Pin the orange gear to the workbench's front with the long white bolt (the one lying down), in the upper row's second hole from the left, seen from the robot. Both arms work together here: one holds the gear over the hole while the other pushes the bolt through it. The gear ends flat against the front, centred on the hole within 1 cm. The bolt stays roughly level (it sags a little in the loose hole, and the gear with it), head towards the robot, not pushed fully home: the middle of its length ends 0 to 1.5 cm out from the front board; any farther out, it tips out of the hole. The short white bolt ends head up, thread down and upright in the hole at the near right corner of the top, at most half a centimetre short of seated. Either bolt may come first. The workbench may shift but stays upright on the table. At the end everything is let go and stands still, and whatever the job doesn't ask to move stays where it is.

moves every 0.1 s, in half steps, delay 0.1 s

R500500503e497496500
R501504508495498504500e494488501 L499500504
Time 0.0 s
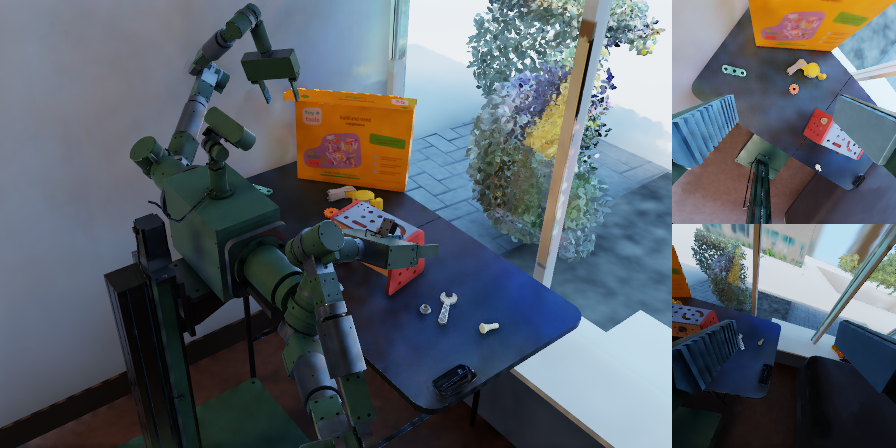C534 R543702525575536555565473429086e510723422 L463719732524595519594482472086e398704759

R504504515489496502500e487472501 L499500504
R505506524485494504500e480460503
R509510531479494505500e475442507
R514512539475492504500e473426513
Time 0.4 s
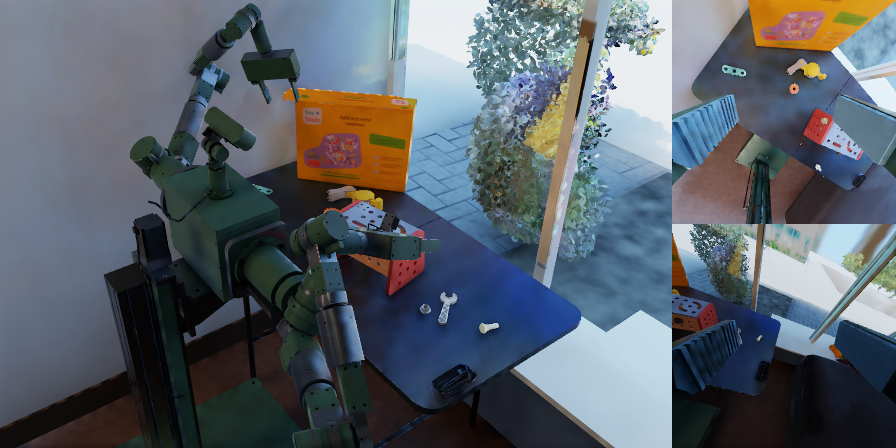C534 R544703529574542553567465435086e507715423 L463719732524595519594482472086e398704759

R514516549472490505500e476414520
R516520556469488505500e481402530
R518528564464484506500e487392542
R519538576463480508500e495380558
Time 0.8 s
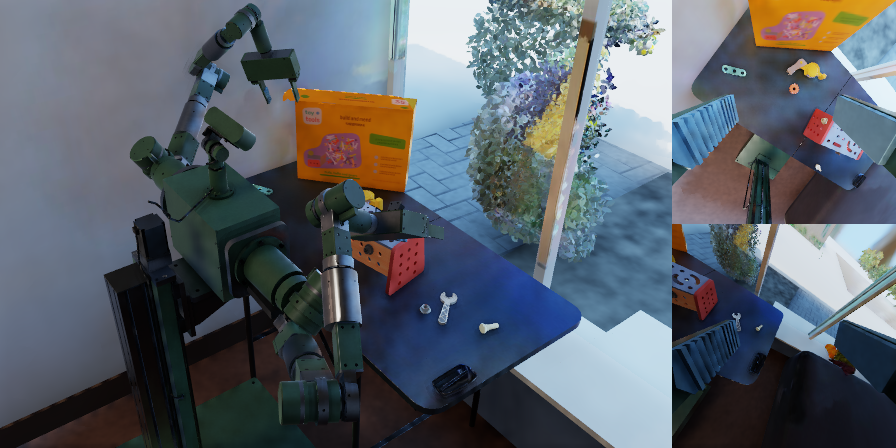C534 R547706541568555548573452452086e503695430 L463719732524595519594482472086e398704759

R521548584461478509500e506378573
R520560588459474510500e521376591
R517574593459470510500e533382608
R512588600460468511500e548388626
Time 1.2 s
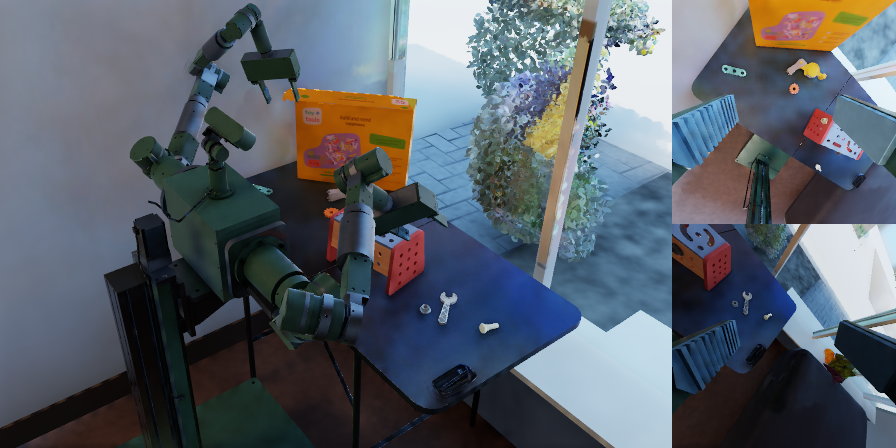C534 R551717560556572542582445484086e507670449 L463719732524595519594482472086e398704759

R504602601461464514500e559400641
R495618600461460516500e571418655
R484628594464460516500e579440661
R470640589467458518500e586460671
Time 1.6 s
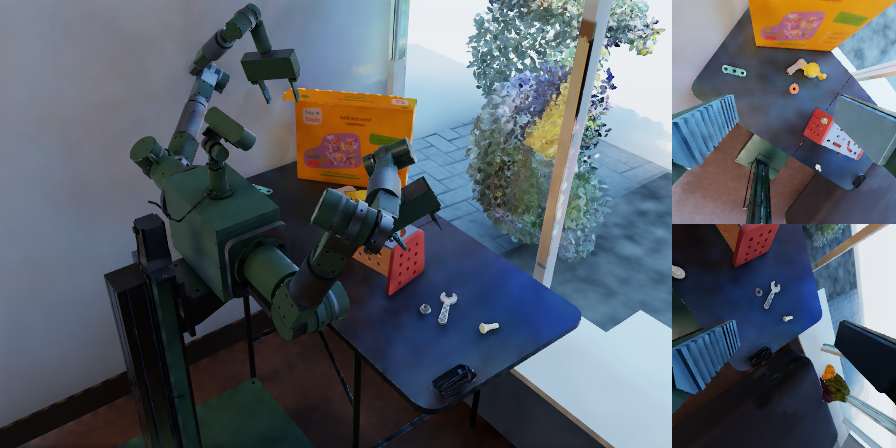C534 R550740582538586533585453525086e520653479 L463719732524595519594482472086e398704759

R456646582470456521500e586482671
R444646571475456521500e583504666
R431644561478458524500e578524662
R421638549480460525500e572540653
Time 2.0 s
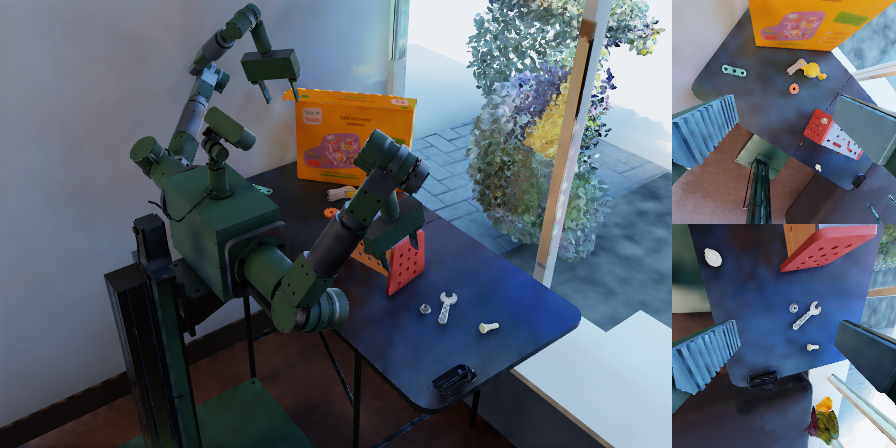C534 R538771598514596525575473561086e536652513 L463719732524595519594482472086e398704759

R410634539484462526500e566554644
R410618529490466525500e555560626
R409606521491470523500e546564614
R413590511492474521500e536564597
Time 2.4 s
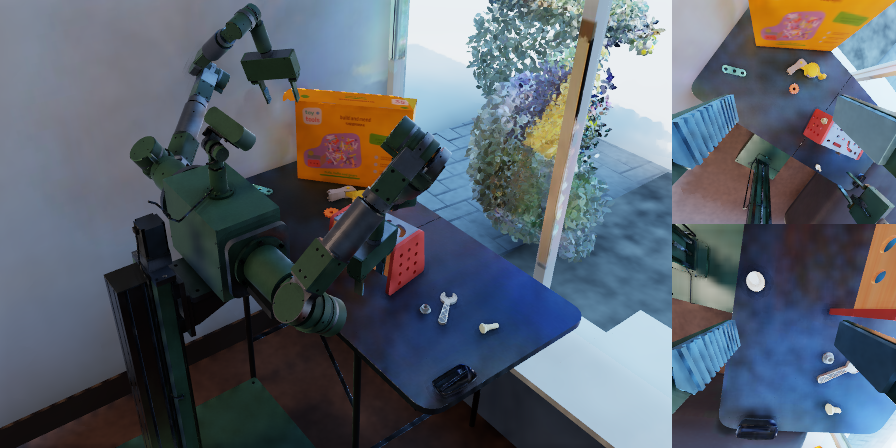C534 R519796606491598517558491581086e548663541 L463719732524595519594482472086e398704759

R422574505494478518500e529560580
R436558503497484515500e520550561
R454540502497488510500e511536543
R476522500498496506500e508522523
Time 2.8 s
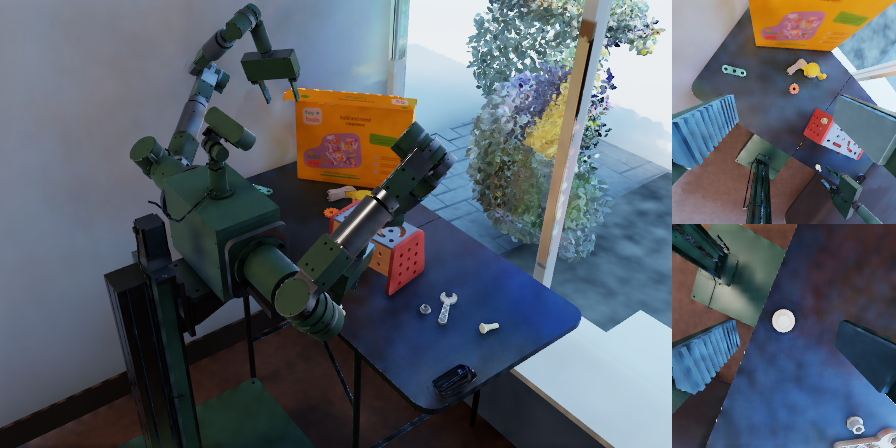C534 R505807607479597512547499588086e553672554 L463719732524595519594482472086e398704759

R493508500e504508505
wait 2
R503502500
hold
R503506500499500502460
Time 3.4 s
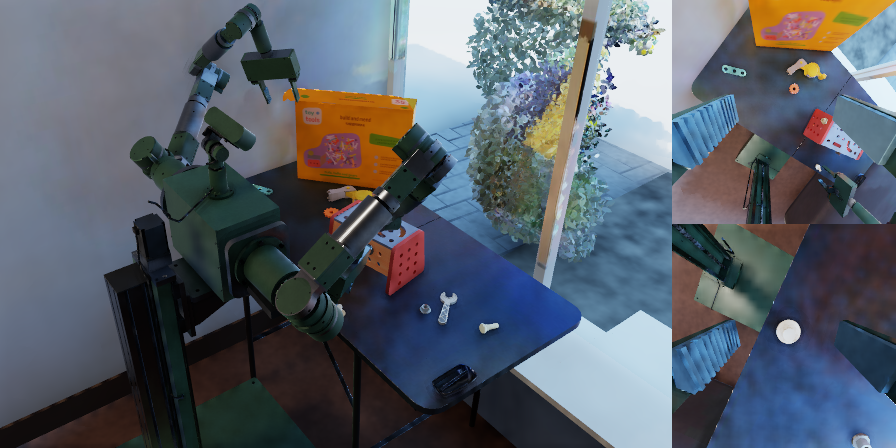C534 R503808607477597512546500589086e553674557 L463719732524595519594482472086e398704759

R503510500499500502460
R502512501500500500460
R502510501500500500478
R502510501500498500491
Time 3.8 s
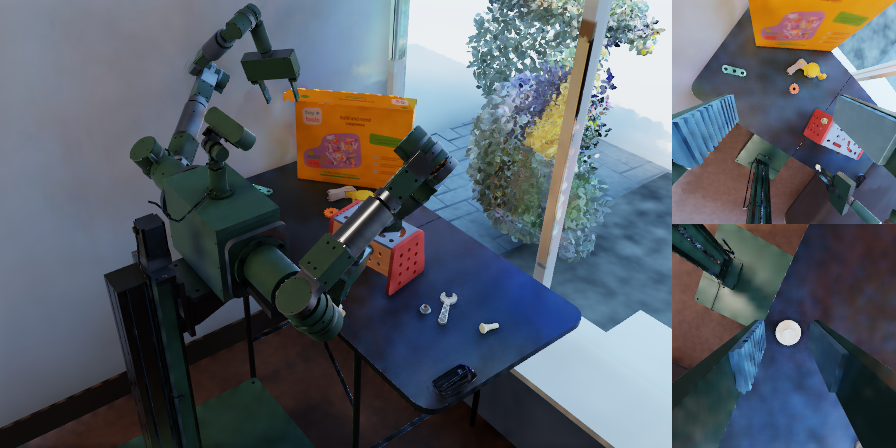C534 R503810607477597512546501589036e554676558 L463719732524595519594482472086e398704759

R502510501
R502508501
R502508501
R502508501
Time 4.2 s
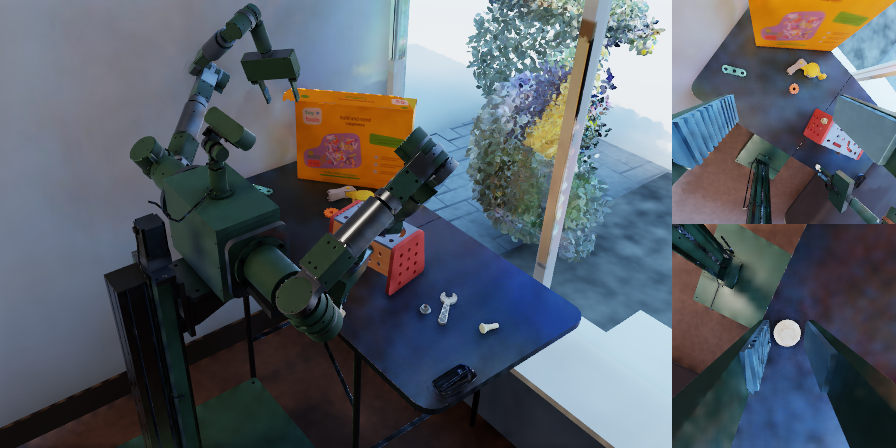C534 R503812608476596511545500589031e555677559 L463719732524595519594482472086e398704759

R503508500
R501508498
R500508500
R502506501
